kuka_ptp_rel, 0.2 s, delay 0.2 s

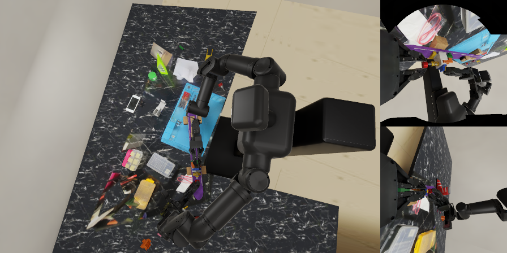R joints 131 -154 -81 -96 -37 -8 22, 204 220 127, -26 93 -26, 96 28 0, 8. L joints 87 127 11 -75 90 -6 -86, 180 321 97, -49 -82 -28, -37 -9 92, 24. Camera 245 211 1259, 4 -19 -98, -98 -21 0

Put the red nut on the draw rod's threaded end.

R: GRIP(0.1)
L: PTP_REL {A1 0.41, A2 -0.18, A3 0.25, A4 0.07, A5 0.28, A6 -0.47, A7 0.11}
L: GRIP(16.6)
